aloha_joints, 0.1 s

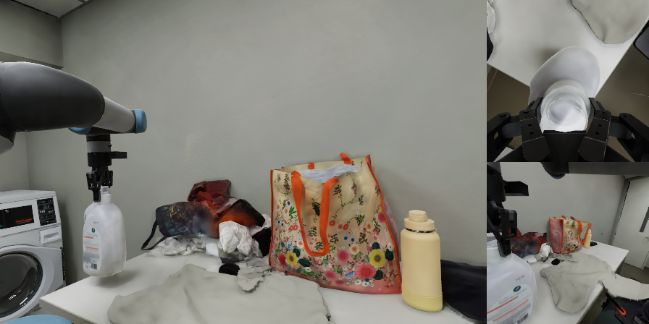R joints -136 -72 70 -88 -90 96, 359 527 318, -1 0 -100, -80 -61 1, 53. Camera -98 -435 440, 81 59 -3, 59 -81 -5
[-2.382, -1.249, 1.230, -1.541, -1.565, 1.680, 0.63]

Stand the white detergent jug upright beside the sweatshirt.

[-2.411, -1.297, 1.205, -1.480, -1.567, 1.649, 0.16]
